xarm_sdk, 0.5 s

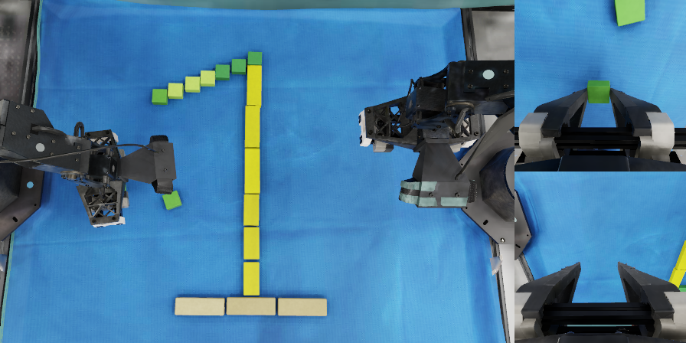R 41 -220 164, 0 -1 -100, 0 100 -1, 47. L -7 241 35, 0 3 -100, -99 -15 -1, 26. Camera -158 8 801, 23 -2 -97, 0 -100 2
right.set_servo_cartesian([41.2, -220.0, 164.4, -179.3, 0.2, 179.8])
right.set_gripper_position(595)
left.set_servo_cartesian([-6.6, 241.0, 35.3, -179.6, 1.5, -81.5])
left.set_gripper_position(333)

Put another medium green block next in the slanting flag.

right.set_servo_cartesian([41.1, -219.9, 164.6, -179.3, 0.2, 179.8])
right.set_gripper_position(603)
left.set_servo_cartesian([70.8, 235.0, 60.7, -180.1, 0.2, -85.0])
left.set_gripper_position(174)
